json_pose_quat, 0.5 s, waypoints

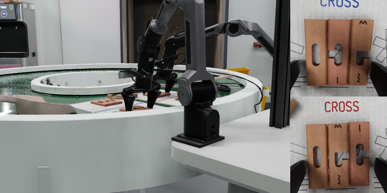R 478 -48 22, 32 2 -95, 6 -100 0, 99. L 307 229 20, 21 1 -98, 1 -100 0, 99. Camera -602 1057 288, 72 -67 -18, -69 -73 -1
{"right": {"position": [0.478, -0.048, 0.022], "rotation": [0.004, -0.986, -0.028, -0.161], "gripper": 0.099}, "left": {"position": [0.307, 0.229, 0.020], "rotation": [0.003, -0.994, -0.004, -0.105], "gripper": 0.099}}

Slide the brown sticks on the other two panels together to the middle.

{"right": {"position": [0.449, -0.048, 0.090], "rotation": [0.010, -0.985, -0.030, -0.167], "gripper": 0.100}, "left": {"position": [0.279, 0.228, 0.087], "rotation": [0.003, -0.994, -0.010, -0.106], "gripper": 0.100}}
